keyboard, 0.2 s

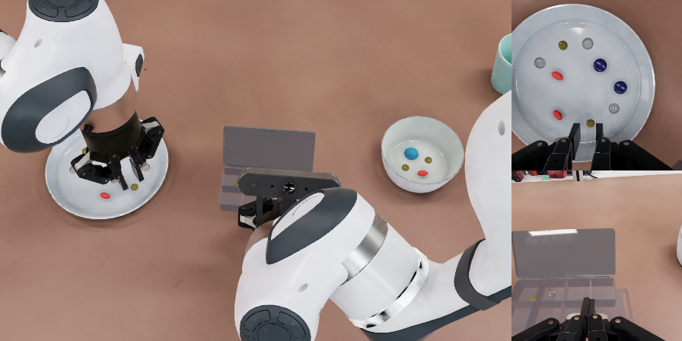R 29 825 448, 8 62 78, 100 0 -10, 1. L -203 814 482, 0 100 0, 83 0 56, 21. Camera 854, -2 86 52, 100 2 0

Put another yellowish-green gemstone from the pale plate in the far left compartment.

R> x1 L> f2 x1
